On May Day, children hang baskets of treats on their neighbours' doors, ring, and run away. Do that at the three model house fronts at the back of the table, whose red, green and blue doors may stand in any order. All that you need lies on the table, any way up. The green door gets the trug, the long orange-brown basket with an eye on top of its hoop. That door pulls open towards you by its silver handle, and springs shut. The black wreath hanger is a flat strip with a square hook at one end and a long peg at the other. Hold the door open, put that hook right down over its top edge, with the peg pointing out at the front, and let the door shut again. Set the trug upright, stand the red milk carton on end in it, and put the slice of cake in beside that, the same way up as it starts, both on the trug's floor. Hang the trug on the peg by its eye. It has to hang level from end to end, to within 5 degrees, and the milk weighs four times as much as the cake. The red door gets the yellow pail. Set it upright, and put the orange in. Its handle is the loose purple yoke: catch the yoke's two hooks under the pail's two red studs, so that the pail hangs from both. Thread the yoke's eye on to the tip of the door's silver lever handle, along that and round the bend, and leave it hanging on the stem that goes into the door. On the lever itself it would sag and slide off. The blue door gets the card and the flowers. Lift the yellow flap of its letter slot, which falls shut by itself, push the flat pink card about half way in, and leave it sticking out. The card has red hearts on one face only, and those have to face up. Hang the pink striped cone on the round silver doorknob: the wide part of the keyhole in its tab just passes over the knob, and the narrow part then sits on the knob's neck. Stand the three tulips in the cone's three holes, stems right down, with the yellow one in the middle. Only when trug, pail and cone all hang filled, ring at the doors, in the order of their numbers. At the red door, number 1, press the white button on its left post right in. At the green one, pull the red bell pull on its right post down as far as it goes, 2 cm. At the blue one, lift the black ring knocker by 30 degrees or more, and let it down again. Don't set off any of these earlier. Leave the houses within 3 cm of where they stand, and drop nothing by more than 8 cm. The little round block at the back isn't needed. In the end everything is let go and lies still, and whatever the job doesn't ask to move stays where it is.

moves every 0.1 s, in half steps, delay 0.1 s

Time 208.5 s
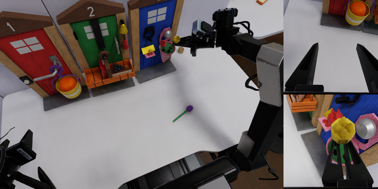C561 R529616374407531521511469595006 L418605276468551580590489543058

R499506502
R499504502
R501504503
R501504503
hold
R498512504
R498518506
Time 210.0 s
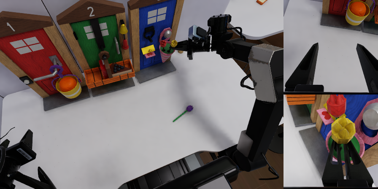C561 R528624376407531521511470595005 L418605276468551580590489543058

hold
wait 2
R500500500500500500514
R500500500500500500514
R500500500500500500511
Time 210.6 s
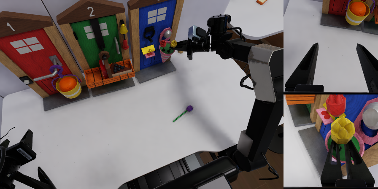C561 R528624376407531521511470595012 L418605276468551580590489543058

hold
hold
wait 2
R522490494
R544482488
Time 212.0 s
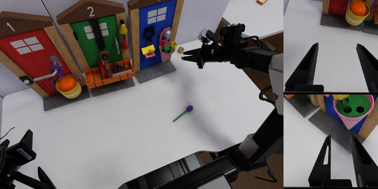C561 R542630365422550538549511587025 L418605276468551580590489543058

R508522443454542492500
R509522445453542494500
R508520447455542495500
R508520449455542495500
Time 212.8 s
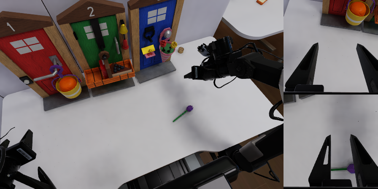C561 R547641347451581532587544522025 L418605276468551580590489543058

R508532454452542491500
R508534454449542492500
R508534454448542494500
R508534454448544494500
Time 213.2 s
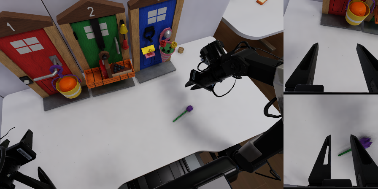C561 R549647338463592515589540477025 L418605276468551580590489543058

R508536454447544493500
R510536454447544492500
R511536457449542492500
R513536458451540493500
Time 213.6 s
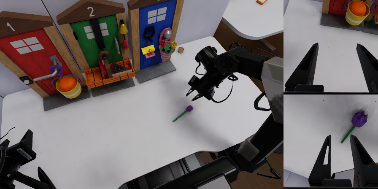C561 R550653329468594493576521439025 L418605276468551580590489543058

R512528466461532495500
R511522472470526494500
R508512486482514497500
R504506495494504500500
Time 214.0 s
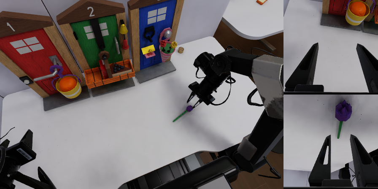C561 R552658323468592477562502422025 L418605276468551580590489543058

hold
hold
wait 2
R491518494
R484532491
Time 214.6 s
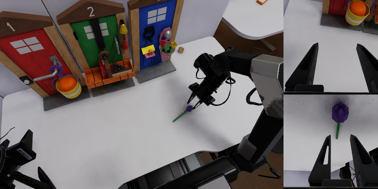C561 R552659323468592476561501421025 L418605276468551580590489543058

R483536484
R486532486
R490526487
R490520492
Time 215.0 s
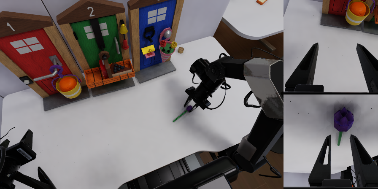C561 R549665321467592477561501421025 L418605276468551580590489543058

R492516493
R492514493
R494516493
R494516493
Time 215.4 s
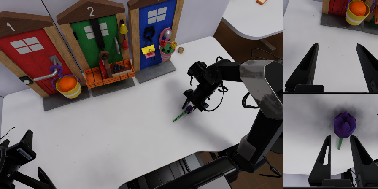C561 R548667320467592477561501421025 L418605276468551580590489543058

R494516493
R494510493497498501475
R498504495497498501475
R499502497498498499488
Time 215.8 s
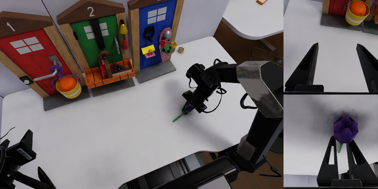C561 R547670319467591476561501421009 L418605276468551580590489543058

hold
hold
R501502498
R499502497
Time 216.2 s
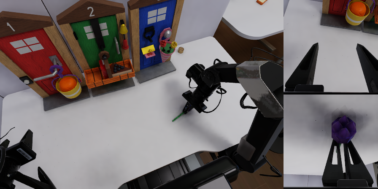C561 R547670319467591475561501421005 L418605276468551580590489543058

hold
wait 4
R501478503
R501456503502500501496
R502428512510498506496
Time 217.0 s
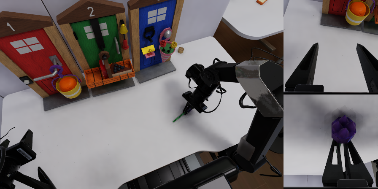C561 R548667318469591473562498421005 L418605276468551580590489543058

R501410518517494511496
R509398532532486522496
R515396543544478531496
R523388544553476530496
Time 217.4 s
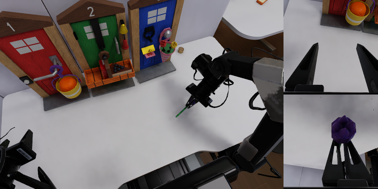C561 R548654322463591481569513429005 L418605276468551580590489543058

R527384539558476528496
R534380529563476526496
R538380522564478522496
R539386511563480515496
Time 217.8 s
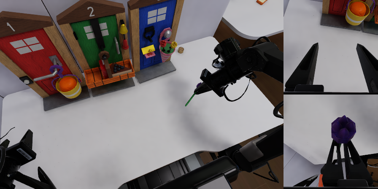C561 R552635329449586504576548456005 L418605276468551580590489543058

R537392504560482512496
R529410509553484507496
R523426518548488504496
R506456537542488502496
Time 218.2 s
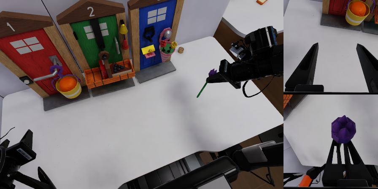C561 R558618331442577526577562489005 L418605276468551580590489543058

R495478554537490500496
R479488582542488498496
R471496603546486497496
R461498616554484496496
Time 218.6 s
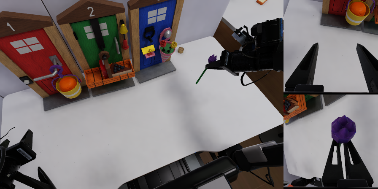C561 R555613344438566542577562516005 L418605276468551580590489543058

R458500619557484493496
R453496615561484494496
R454494609561484494496
R459494591554488494496
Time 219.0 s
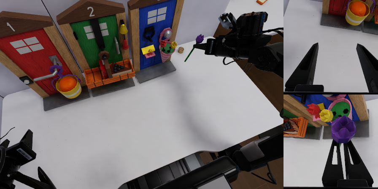C561 R547610367434547559575545548005 L418605276468551580590489543058

R461494579550490494496
R468494558543492496496
R476498544536496497496
R483512526520498498496
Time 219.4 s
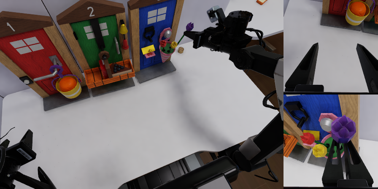C561 R539608380431527567573522565005 L418605276468551580590489543058

R488524514509500499496
R495518507
R499506502
R503494499
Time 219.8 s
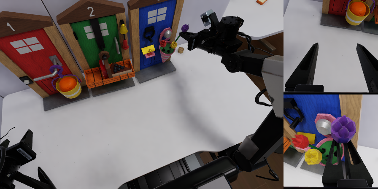C561 R537612383431524568572518567005 L418605276468551580590489543058

R504488500
R504490500
R504490500
R504490500
R503494499
R503494499
hold
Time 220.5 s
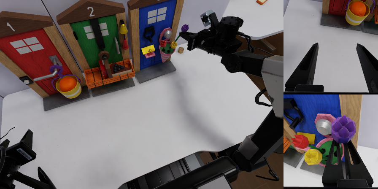C561 R537611383431524569572518567005 L418605276468551580590489543058

hold
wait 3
R497508503494500498496
R493514506490498494496
R491518505491498496496
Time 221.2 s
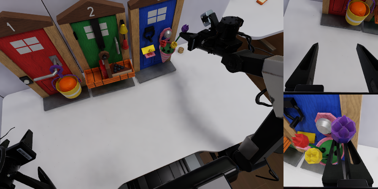C561 R537612383431526568573518566005 L418605276468551580590489543058

R491520505
R493520501
R491520501
R491520501
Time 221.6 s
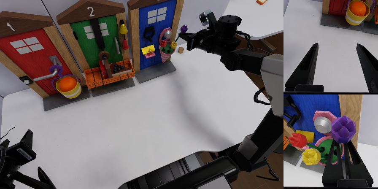C561 R536613384431527567573518566005 L418605276468551580590489543058

R493518501
R493520501
R491518501
R491518501
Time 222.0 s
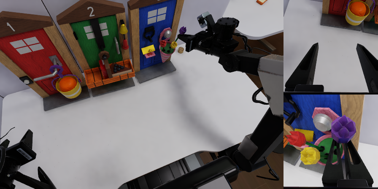C561 R535616384431527567573518566005 L418605276468551580590489543058

R494514500
R496508500
R496506500
R497506501
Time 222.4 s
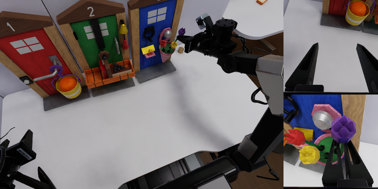C561 R535617384431528567572519566005 L418605276468551580590489543058

R497506501
R498504499
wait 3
R496510500
R493518501
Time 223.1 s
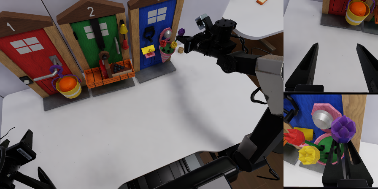C561 R535617384431528567572519566005 L418605276468551580590489543058

R496516500
R496516500
R496512500
R495514502
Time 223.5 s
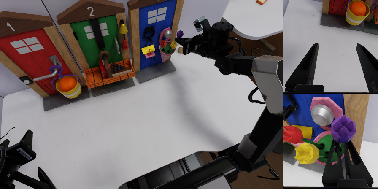C561 R533620384431528567572519566005 L418605276468551580590489543058

R495516502
R496516500
R496516500
R497510501
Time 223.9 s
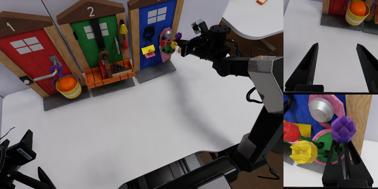C561 R533623384431528567572519566005 L418605276468551580590489543058

R499506502
hold
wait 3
R500502500500502500514
R500502500500502500514
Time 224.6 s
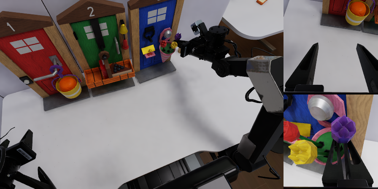C561 R533624385432528567573519566008 L418605276468551580590489543058

R499502497500500500511
hold
hold
R500496500
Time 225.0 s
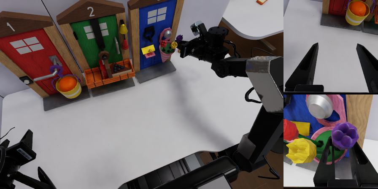C561 R532624385432528567573519566018 L418605276468551580590489543058

hold
R514488486 L490510520504500502460
R531480472 L480522537505502504460
R541474456503500499512 L464540561508502507460
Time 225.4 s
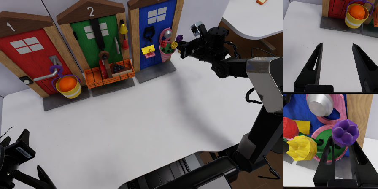C561 R533625383431529567573520566018 L417604278467547582590489542036

R549470449504502500512 L453552578511502511475
R541472426507504499507 L447558587513502512490
R532474405510506496500 L447562588513502512500
R526472394512506496500 L444564590514502512500
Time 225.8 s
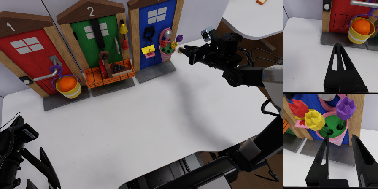C561 R541623372433529568574518565030 L409611293465535587591492540000

R519470389512504496500 L444564590514502512500
R511470405512504498500 L443566591514502512500
R500472420511502500500 L444566594514504512500
R474476446511504500500 L450558585513502512500
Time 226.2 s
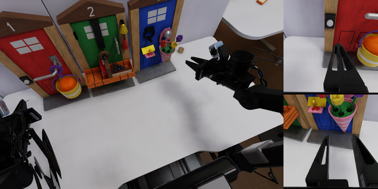C561 R544620355437528573578512562030 L398620311464520591593496537000

R452478465512504498500 L454550576511502511500
R414478478512504496500 L466534557510502508500
R391482488512506496500 L472524543508500507500
R366484491513504499500 L485514522
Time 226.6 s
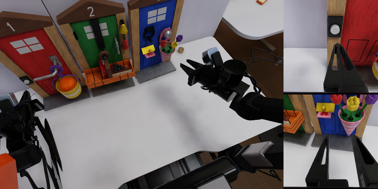C561 R535615349444522580582505557030 L390629325465511593593499536000

R357492491512506498500 L494502509
R357496491512506498500
R359500492511506500500
R379506496509506499500
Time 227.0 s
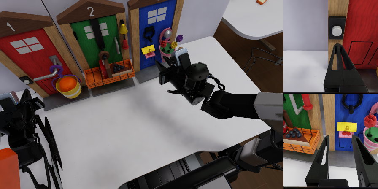C561 R508609348451512586587501550030 L389630326464510593593500536000

R395510498505506498500
R423510499503504499500
R440508499503504499500
R468510500
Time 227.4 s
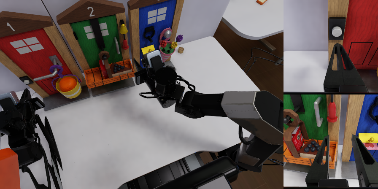C561 R493609348454508589589501546030 L389630326464510593593500536000

R485510500
R497508501
hold
hold
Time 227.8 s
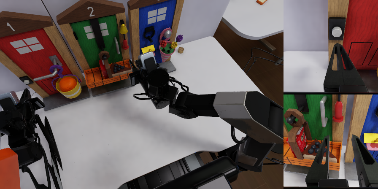C561 R491610347454508589589500546030 L389630326464510593593500536000

hold
L497502514503500499500
L492502525504502500500
L492504529504502500500
L496504520
L498504516
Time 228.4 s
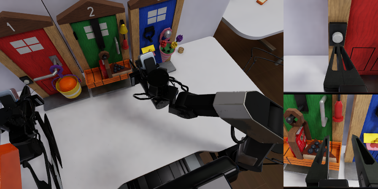C561 R491610347454508589589500546030 L387629330465507593594500535000

L500504515
L500508517
L500506511
L498506510
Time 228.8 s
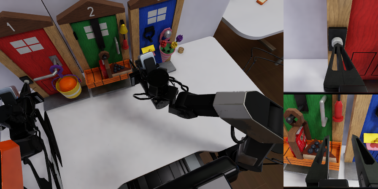C561 R491610347454508589589500546030 L387629333465506594594500535000

L497506514
L498506514
L501506509
L502506505
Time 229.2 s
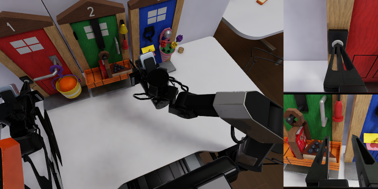C561 R491610347454508589589500546030 L386629334465506594594500535000

L500506504
L502506505
L503506503
L503506503
L503506503
L501506503
L501504503
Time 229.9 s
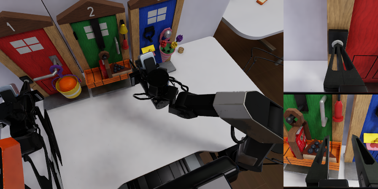C561 R491610347454508589589500546030 L386629335465506593594500535000

L502504501
L502504501
L502504501
L502504501
L502504501
L502504501
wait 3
R493500517 L507500477
R487502531 L514498454
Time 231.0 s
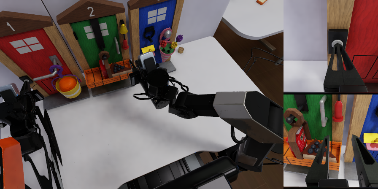C561 R491610348454508589589500546030 L386630334465506593594500535000

R481506546 L523484432498498499500
R476512553 L527466423497498501500
R479514547 L538444407492498499500
R482514538 L547436396484496496500
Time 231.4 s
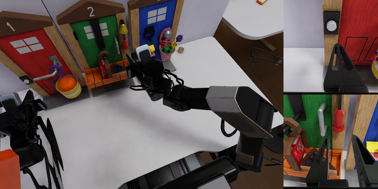C561 R487610356455508589589500546030 L394631322467516593594498534000

R491510522 L552420394484496498500
R495506511 L552416398486498498500
R498504504 L550424404486498498500
L547422407487498499500
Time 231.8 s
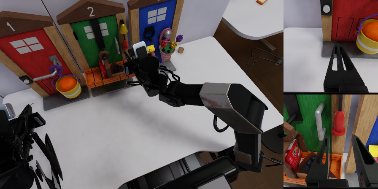C561 R486611359455508589589500545030 L403623305467532589594498535000

L547426407486498497500
L547426407488496497500
L544430414490496498500
L541436422490498498500
